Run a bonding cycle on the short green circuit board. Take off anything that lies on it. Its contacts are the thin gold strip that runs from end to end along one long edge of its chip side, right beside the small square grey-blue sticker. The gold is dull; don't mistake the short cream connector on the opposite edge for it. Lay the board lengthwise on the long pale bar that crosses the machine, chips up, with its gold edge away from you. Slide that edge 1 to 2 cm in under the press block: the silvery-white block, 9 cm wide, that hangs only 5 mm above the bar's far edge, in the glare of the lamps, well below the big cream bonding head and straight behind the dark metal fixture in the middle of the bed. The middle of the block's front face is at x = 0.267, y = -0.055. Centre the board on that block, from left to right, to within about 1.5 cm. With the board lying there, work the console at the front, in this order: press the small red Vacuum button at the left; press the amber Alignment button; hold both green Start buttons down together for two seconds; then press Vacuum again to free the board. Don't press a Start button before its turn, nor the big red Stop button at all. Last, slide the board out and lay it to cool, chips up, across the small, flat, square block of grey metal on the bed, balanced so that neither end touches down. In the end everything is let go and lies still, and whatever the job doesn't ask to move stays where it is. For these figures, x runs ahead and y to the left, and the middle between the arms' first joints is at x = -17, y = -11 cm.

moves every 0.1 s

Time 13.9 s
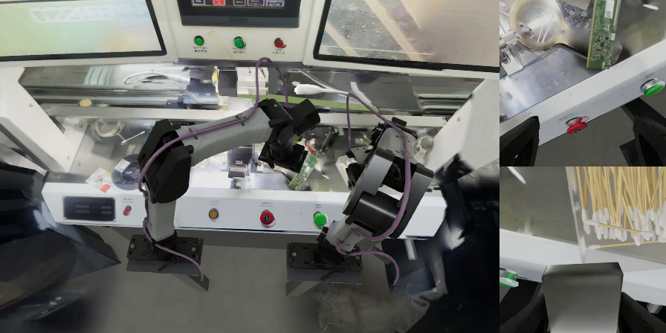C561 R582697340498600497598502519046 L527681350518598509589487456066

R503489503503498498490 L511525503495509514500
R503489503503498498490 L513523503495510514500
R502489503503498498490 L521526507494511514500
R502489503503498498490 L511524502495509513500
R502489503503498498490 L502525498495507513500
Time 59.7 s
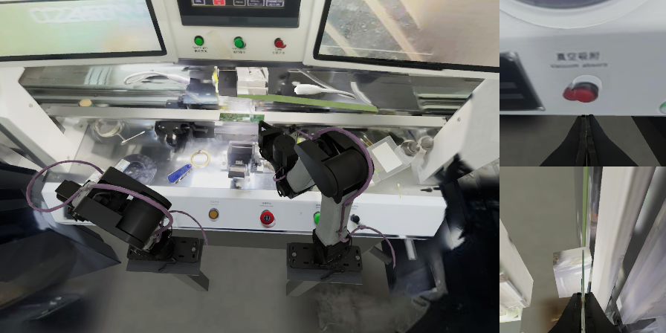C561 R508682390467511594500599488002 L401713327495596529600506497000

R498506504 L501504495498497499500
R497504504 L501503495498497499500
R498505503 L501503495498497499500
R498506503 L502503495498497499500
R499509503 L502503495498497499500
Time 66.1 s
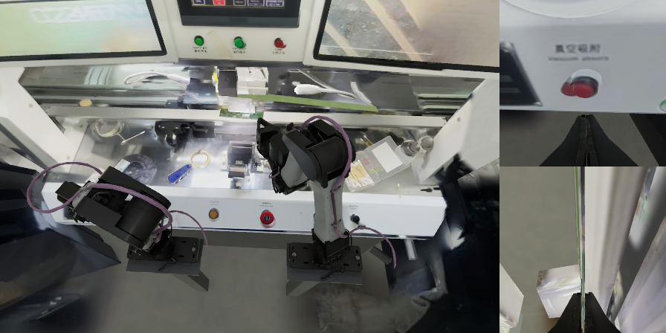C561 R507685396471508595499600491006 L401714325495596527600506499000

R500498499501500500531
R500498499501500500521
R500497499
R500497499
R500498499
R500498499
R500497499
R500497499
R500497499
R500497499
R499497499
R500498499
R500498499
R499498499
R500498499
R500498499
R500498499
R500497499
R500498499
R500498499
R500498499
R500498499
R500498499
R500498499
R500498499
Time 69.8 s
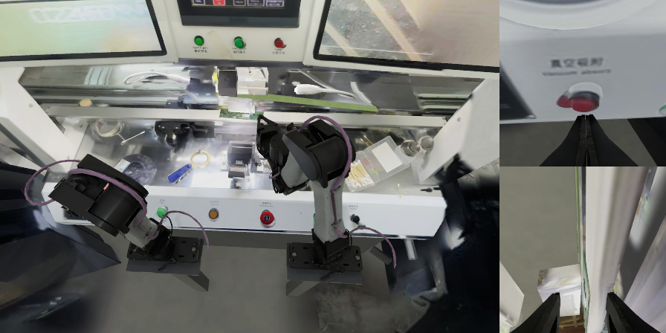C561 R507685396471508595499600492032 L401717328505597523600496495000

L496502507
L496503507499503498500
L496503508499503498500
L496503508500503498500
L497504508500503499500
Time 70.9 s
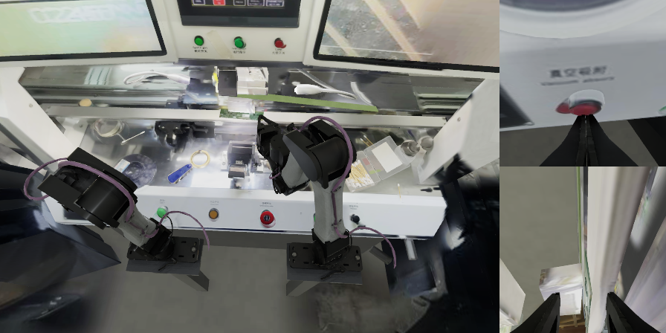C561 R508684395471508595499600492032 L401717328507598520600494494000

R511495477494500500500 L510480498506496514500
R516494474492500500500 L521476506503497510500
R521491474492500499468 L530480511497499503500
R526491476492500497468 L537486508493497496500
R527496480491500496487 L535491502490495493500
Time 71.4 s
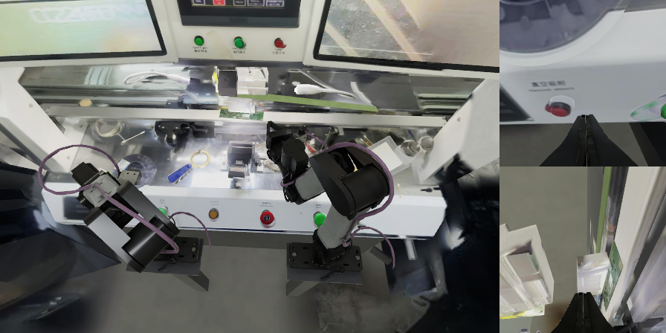C561 R516674384472508596498600491000 L410709332496597525599506492000

R526508477488500489500 L536490501489494494500
R523519473485499481500 L535485504490494496500
R517527476484499481500 L526485504492494498500
R516533477482499478500 L527487502493492499500
R517540476480499476500 L531489500493492499500
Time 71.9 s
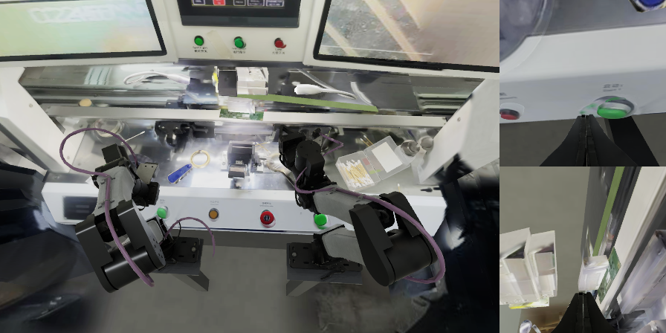C561 R523670376474517595512598486000 L424705334501599515600501490000

R516539479481499478500 L528490500495494500500
R518536476482499478500 L529491499496492500500
R520537474480498476500 L531493499497492501500
R517533477482498479500 L527494499498493501500
R519529475482498478500 L528496498500491501500
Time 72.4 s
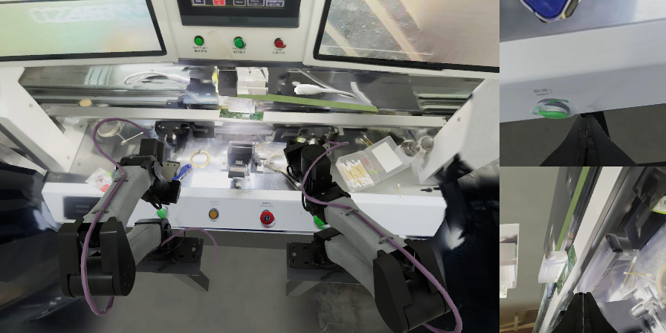C561 R529676367478535591534590473000 L439704334503599511599498488000

R520527474481497477500 L529498497501490501500
R518520479484498481500 L524499497501492501500
R520516477484496481500 L525504493502490500500
R521518473482495479500 L526508490503488501500
R516516477485495483500 L521507492503491501500
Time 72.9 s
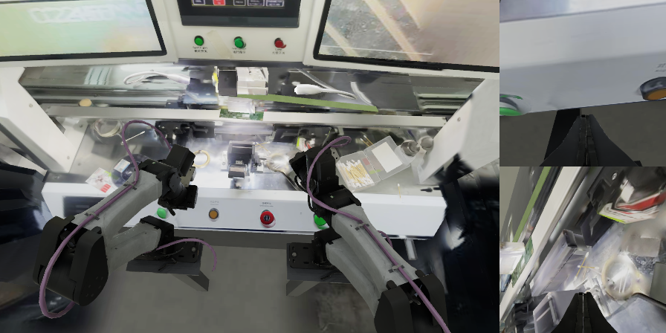C561 R536680358485553584553576462000 L452705329504599511599497489000

R515515474484493482500 L521509494505489500500
R517517471482492481500 L522511496507487499500
R520517468480491479500 L530515491509489498500
R521518465478489479500 L531516491510487497500
R520519464477487479500 L531515493512484496500
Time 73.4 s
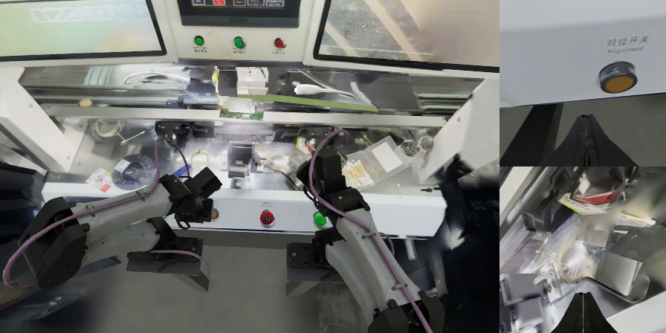C561 R542685349491569572571555456000 L463711322506598516600495492000

R519519463476486480500 L532516495512483496500
R516520463476485481500 L521510502511484496500
R515520463475485482500 L512503509509486496500
R514520464475484483500 L505497512508489496500
R514519465475484484500 L502496510506493498500
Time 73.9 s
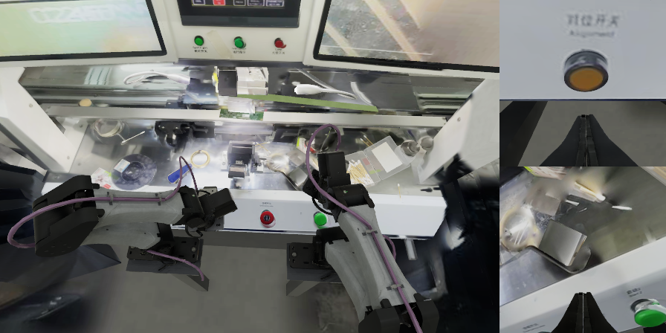C561 R548691338498586552588526460000 L470715320507597523600493503000

R513518467475483486500 L499497508505496500500
R512518467474483487500 L498498507504497501500
R512517468474483490500 L498498506504498501500
R511516468474482493500 L498498506504498501500
R511515468475482496500 L497498506504499501500
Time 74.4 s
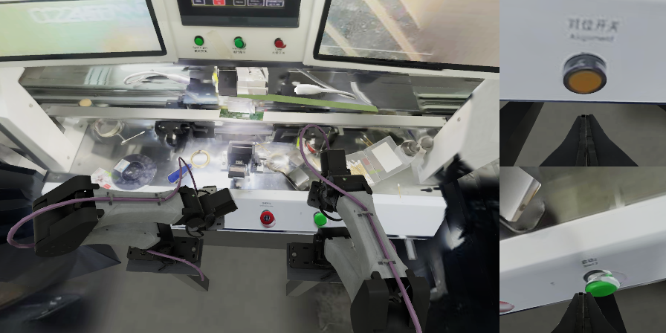C561 R553699329504597525596503473000 L470715320507597523600492505000

R509514468475480498500 L497498506504499501500
R506516470476481501500 L497498506504499501500
R504518472479483502500 L497499505503499502500
R503518475481486503500 L497499505503499502500
R500514478485489503500 L497499505503499502500
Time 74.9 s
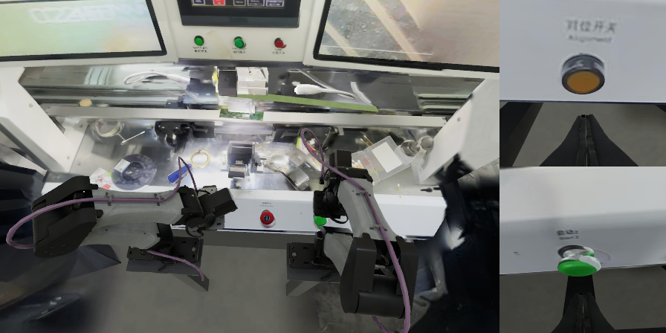C561 R557706322502600504600498491000 L470715320508597524599491505000

R499513483490493503500 L497499505503499502500
R497512487493496503500 L497499505503499502500
R497513487493499503500 L497499505503500502500
R497512488493500502500 L497499505503500502500
R497512489493501502500 L498499503
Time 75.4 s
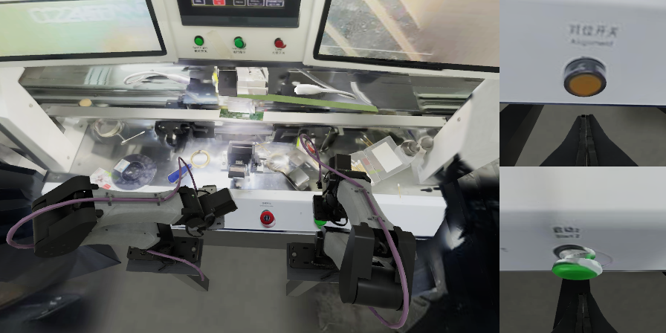C561 R557710321501600502600499497000 L470715321507597525600492505000

R497511489493501502500 L498500503
R497511489493501502500 L499500502
R497508489493501502500 L499500502
R497506488494501502500 L499500502
R497503488494501502500 L499499502
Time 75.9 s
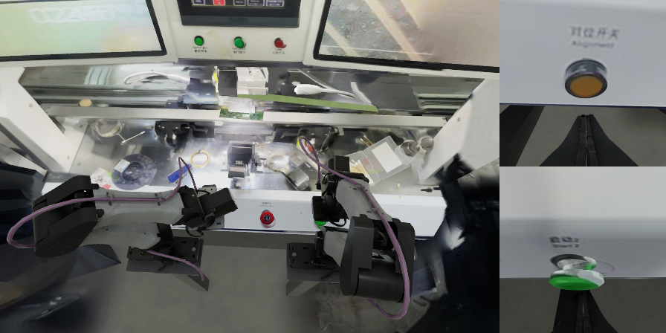C561 R557713321501600502600499497000 L470715321506597525600492505000

R497503487493501502500 L499499502
R497502487493501502500 L499499502
R497502487493501502500 L499499502
R497502486492501502500 L499500502
R497502486492501502500 L499499502
R497502485492501502500 L499499502
R497502486493501502500 L499499502
R497501486493501502500 L499499502
R497501486493501502500 L499499502
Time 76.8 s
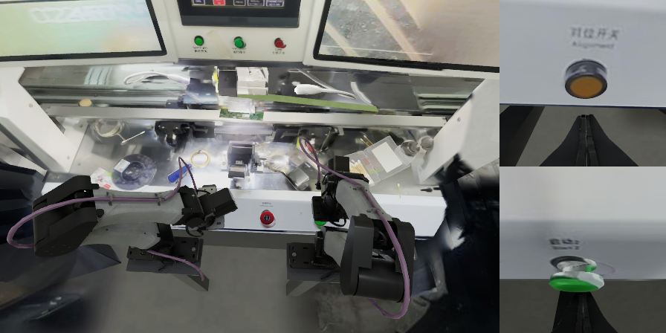C561 R557713321501600502600499497000 L470715321506596526600492505000

R497501486493502502500 L499500502
R497501486493502502500
R497502486493502502500
R497502486493502502500
R497501486493502502500
R497501485492502502500
R497501485492502502500
R497501485492502502500
R497501485492502502500
R497501486492502502500
R497501486493502502500
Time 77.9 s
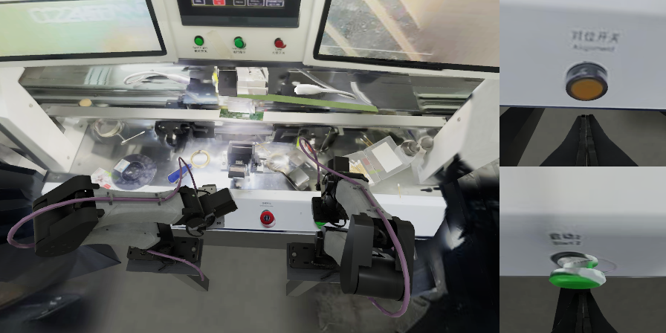C561 R557714320501600500600499498000 L470715321506596526600492505000

R498501490495501502500
R498500492496501501500
R498500493496501501500
R498500493497501501500
R498500493497501501500
R498500493496501501500 L500501502500499502500
R498500493496501501500 L500503505499498504500
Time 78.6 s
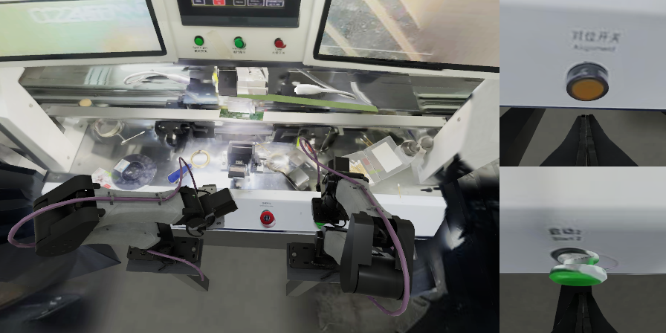C561 R557714320500600499600500497000 L469715321504596526600494505000

R498500493496501501500 L500503506499497504500
R498500493497501501500 L504501508499497504500
R498500493497501501500 L506500509498497505500
R499500494497501501500 L507499508499497503500
R499500495 L505501508498497504500
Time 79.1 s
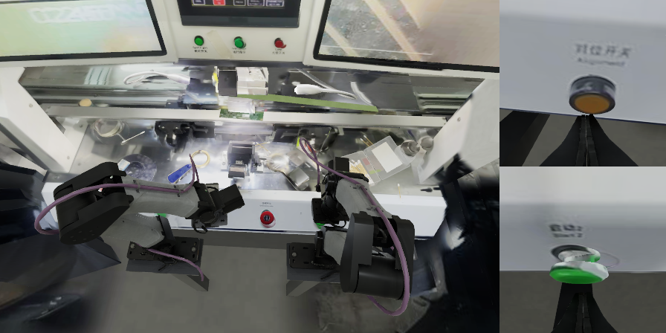C561 R556714319500600498600500497000 L469717323495597523600503509000

R499500495 L503502507498497504500
R499500495 L503502506498497504500
R499500495 L503502506498497504500
R499500495 L503503507498496504500
R499500496 L503503507498496503500
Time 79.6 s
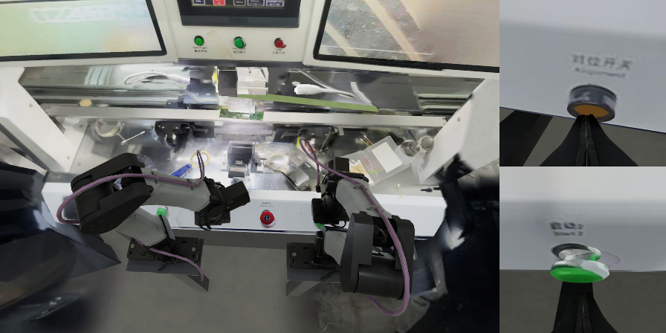C561 R556714319499600497600500497000 L469718324487597518599511511000

R499500496 L500500500500500500500
R500500498 L500500500500500500500
hold
hold
hold
L502494497504502493500
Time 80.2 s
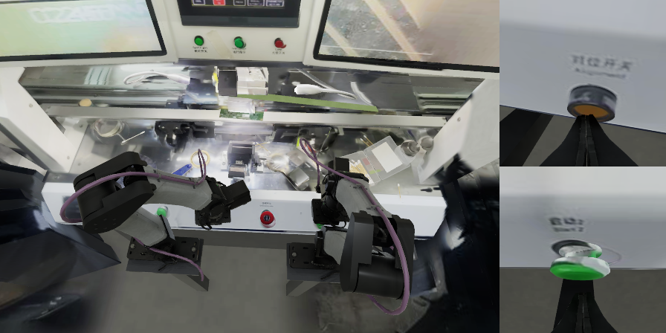C561 R556714318499600496600501497000 L469718324487598518599511511000

L504489493507504485500
L492480494504506484500
L481475498499507486500
L467478500491508495500
L456485495484511503500
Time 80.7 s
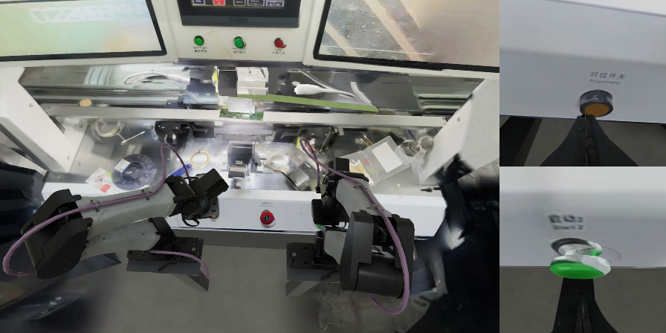C561 R556714318499600495600501497000 L464709328506597525599491511000

L459491488481514507500
L463493486481516505500
L465493488483516502500
L469496489486514500500
L471502487488514498500
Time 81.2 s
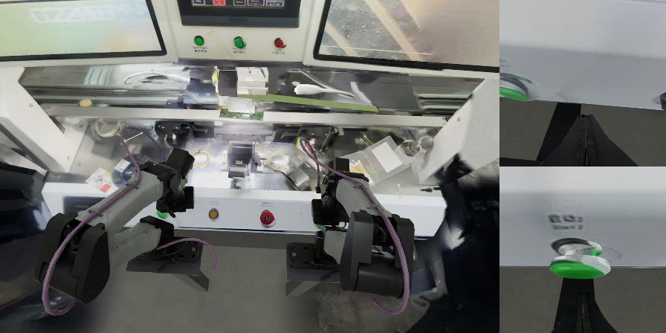C561 R556714318499600495600501496000 L445708328497600507600503507000

L475506487490513497500
L477508488492511496500
L488507489494510496500
L492508490495509495500
L494507493497508495500
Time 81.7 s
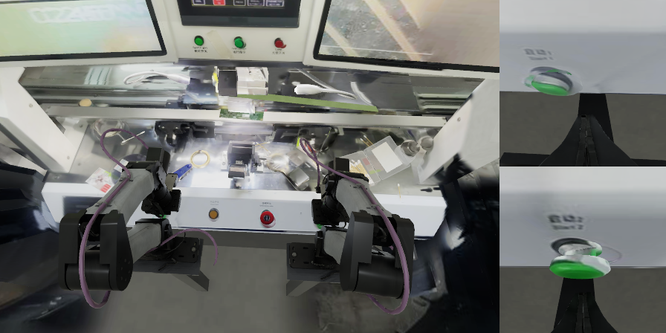C561 R556714318499600495600501496000 L435710325496600498600504500000

L493508495498505495500
L495507496499504496500
L497506498500504496500
L498505498500503496500
L498505498500502496500
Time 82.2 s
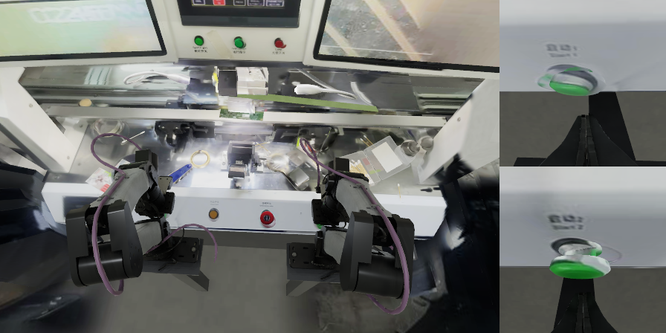C561 R556714318499600495600501496000 L431712324497600495600503497000

L498505498500502497500
L498505498500502497500
L500504499500502497500
L503503499500501497500
L504502499501501497500
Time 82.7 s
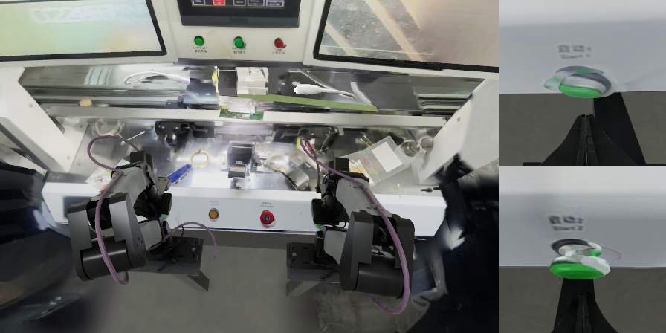C561 R556714318499600496600501496000 L429714324497600494600502496000

L505501499501500497500
L505501499501500497500
L505500499501500497500
L505500499501500497500
L505501499501500497500
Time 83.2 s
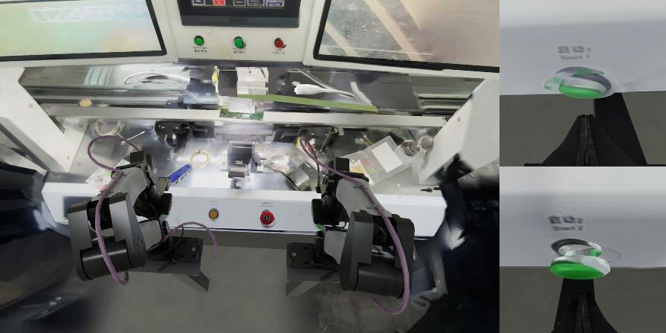C561 R556714318499600496600501496000 L429714324497600495600502495000

L505501499501499497500
L505500499501499497500
L505500498501499497500
L505500498500499497500
L505501498500499497500
L505501498500499497500
L505501498500499497500
L505500498500499497500
L505500498501499497500
L505500498
L505500498
L505500498
L505500498
L505500498
L505500498
L505500498
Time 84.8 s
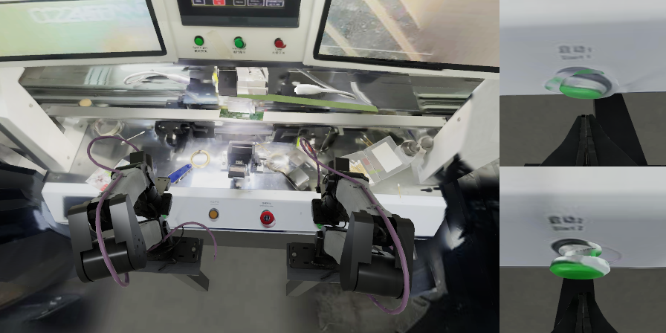C561 R556714318499600496600501496000 L429714324497600495600503495000

L504501498
L504500498
L503500498
L502500499
L502500499
L502500499
R500505504 L502505503
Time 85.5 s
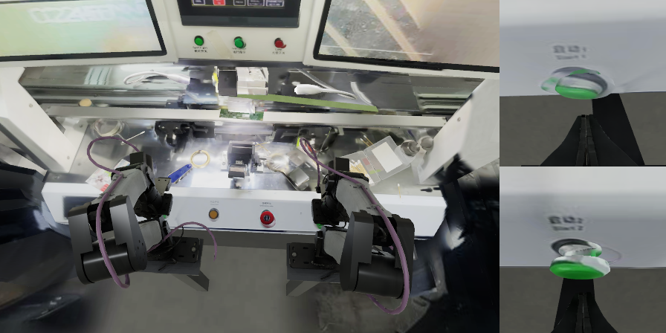C561 R556714318499600495600501496000 L430714324498600496600501495000

R500511509 L502511508
R500513516 L502513514
R500512522 L501513521
R500507528505500499500 L501508526
R501504530506500499500 L500503530505499500500
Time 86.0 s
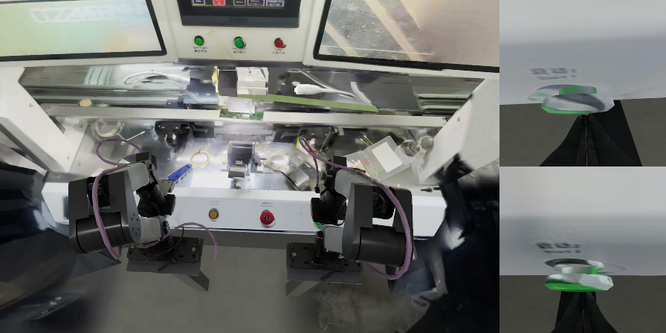C561 R556718319498599487600501495000 L431719324500599487600499495000

R501503532508499499500 L499500534507499501500
R501502533509499499500 L498499536509499501500
R501503536511499499500 L497499538510499501500
R501503539513499499500 L496500539511498501500
R500504541515499499500 L496500541512499501500
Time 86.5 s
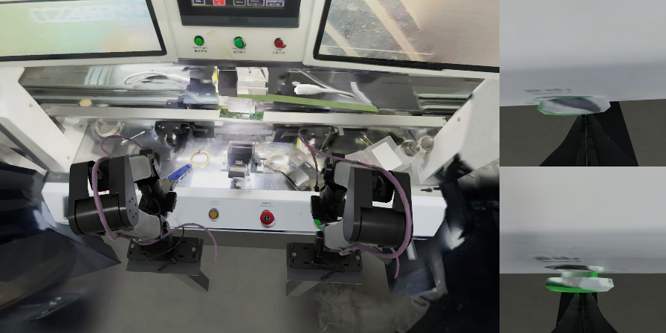C561 R556718319497598481600502494000 L431719325501598481600498496000

R500505544516498499500 L496501544514499502500
R500505545517498499500 L495501545515500502500
R500505545518498499500 L495501545516499502500
R500505545519499499500 L495501545517499502500
R500505545519499499500 L495501545518499502500
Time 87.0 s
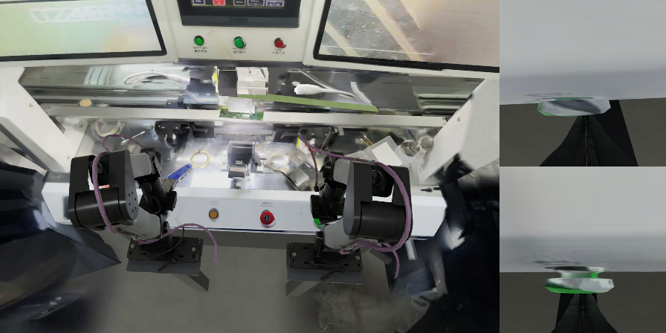C561 R556718319498598478600501494000 L431719325501598479600498496000

R500505545519499499500 L495501545518500502500
R500505545519498499500 L496501545518500502500
R500505545520498499500 L495501545518500502500
R500505545520498500500 L495501545518500502500
R500505545520498500500 L495501545518500502500
R500505545520498500500 L495501546518500502500
R500505545520498500500 L495501545518500502500
R500505545520498500500 L495501545518500502500
R500505545520498500500 L495501545518500502500
R500505545520498500500 L495501545518500502500
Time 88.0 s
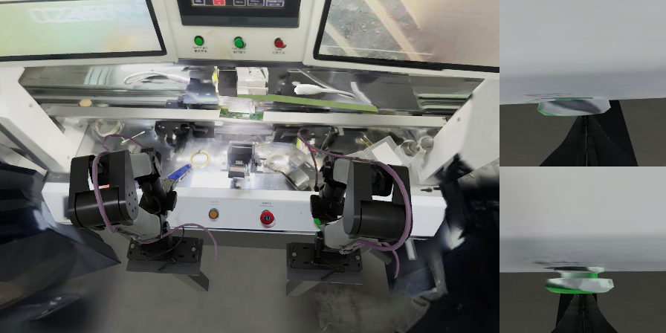C561 R556718319498597478600501494000 L431719325501598479600498496000

R500505545520498500500 L495501545518500502500
R500505545520498500500 L495501545518500502500
R500505545520498500500 L495501545518500502500
R500505545520498500500 L496501545518500502500
R500505545520498500500 L495501545518500502500
